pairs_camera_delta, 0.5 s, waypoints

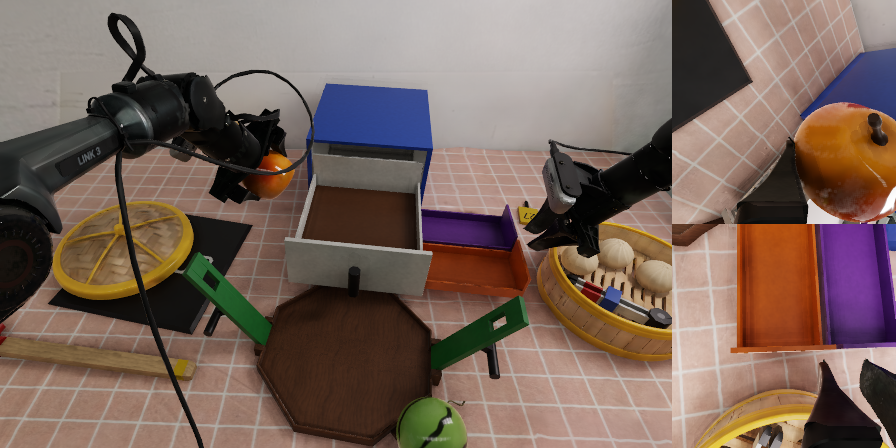R 312 17 624, -45 50 74, 16 -76 62, 27. L -113 -81 634, 25 23 94, 55 -84 6, 73. Camera 510, 1 -74 -67

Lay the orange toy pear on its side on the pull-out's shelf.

R: position x=+0 y=+0 z=+0 rotation rx=-0.2 ry=-0.1 rz=+0.0 grip=+1 | L: position x=+78 y=+14 z=-37 rotation rx=-20.7 ry=+8.0 rz=-29.3 grip=-11
